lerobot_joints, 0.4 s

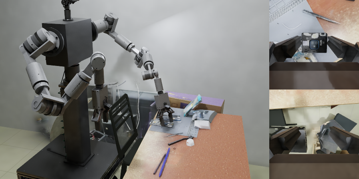R joints 130 -51 -81 -100 53 139 27, 397 -473 263, 1 2 -100, 2 -100 -2, 74. L joints 27 88 -9 -48 -55 55 -41, 598 82 48, 30 -17 -94, -49 -87 0, 69. Camera 985 -1612 919, -32 88 -34, 94 34 0
{"right_j1.pos": 129.7, "right_j2.pos": -51.2, "right_j3.pos": -81.1, "right_j4.pos": -100.1, "right_j5.pos": 52.9, "right_j6.pos": 139.2, "right_j7.pos": 26.9, "right_grip.pos": 100, "left_j1.pos": 26.6, "left_j2.pos": 88.3, "left_j3.pos": -8.7, "left_j4.pos": -48.5, "left_j5.pos": -55.0, "left_j6.pos": 54.5, "left_j7.pos": -41.3, "left_grip.pos": 92}

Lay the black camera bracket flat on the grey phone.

{"right_j1.pos": 129.7, "right_j2.pos": -51.2, "right_j3.pos": -81.1, "right_j4.pos": -100.1, "right_j5.pos": 52.9, "right_j6.pos": 139.2, "right_j7.pos": 26.9, "right_grip.pos": 100, "left_j1.pos": 27.0, "left_j2.pos": 89.3, "left_j3.pos": -9.1, "left_j4.pos": -48.7, "left_j5.pos": -49.6, "left_j6.pos": 59.5, "left_j7.pos": -59.1, "left_grip.pos": 89}
